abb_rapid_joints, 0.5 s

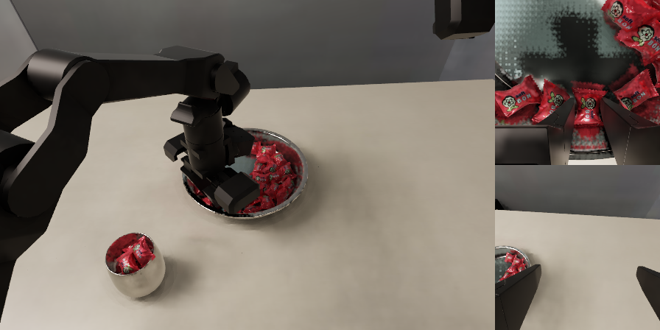R joints -1 70 77 -46 -1 0, 351 -286 309, 77 0 -63, -1 -100 -1, 86. L joints -31 134 108 -65 0 23, 379 49 19, -1 1 -100, -81 -58 0, 22. Camera 0 16 464, 71 -6 -70, -11 -99 -3
T_ROB_R: MoveAbsJ [-1.5,69.6,76.6,-46.1,-1.2,-0.1], vmax, fine, tool0;
T_ROB_R: g_MoveTo 86.0;
T_ROB_L: MoveAbsJ [-31.2,133.9,108.4,-65.5,0.1,22.9], vmax, fine, tool0;
T_ROB_L: g_MoveTo 22.4;

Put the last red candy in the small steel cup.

T_ROB_L: MoveAbsJ [-31.3,133.7,108.1,-65.1,0.1,22.9], vmax, fine, tool0;
T_ROB_L: g_MoveTo 14.8;
